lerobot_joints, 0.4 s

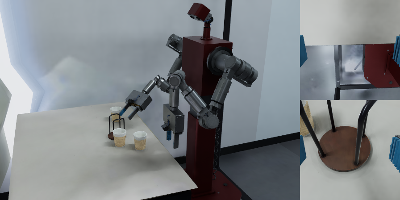R joints 123 -94 27 92 -11 -70 -131, 468 -56 108, 75 31 -58, 37 -93 -2, 74. L joints -121 -77 110 -117 -35 137 -38, 366 383 133, 0 -3 -100, -1 -100 3, 74. Camera 946 1680 857, -32 -88 -34, -94 34 0
{"right_j1.pos": 122.9, "right_j2.pos": -94.3, "right_j3.pos": 26.7, "right_j4.pos": 91.5, "right_j5.pos": -10.9, "right_j6.pos": -70.3, "right_j7.pos": -131.3, "right_grip.pos": 100, "left_j1.pos": -121.3, "left_j2.pos": -76.7, "left_j3.pos": 110.4, "left_j4.pos": -116.6, "left_j5.pos": -35.1, "left_j6.pos": 137.0, "left_j7.pos": -38.1, "left_grip.pos": 100}

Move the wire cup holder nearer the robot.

{"right_j1.pos": 123.4, "right_j2.pos": -103.3, "right_j3.pos": 25.0, "right_j4.pos": 78.2, "right_j5.pos": -21.8, "right_j6.pos": -74.7, "right_j7.pos": -118.8, "right_grip.pos": 52, "left_j1.pos": -121.3, "left_j2.pos": -76.7, "left_j3.pos": 110.4, "left_j4.pos": -116.6, "left_j5.pos": -35.1, "left_j6.pos": 137.0, "left_j7.pos": -38.1, "left_grip.pos": 100}
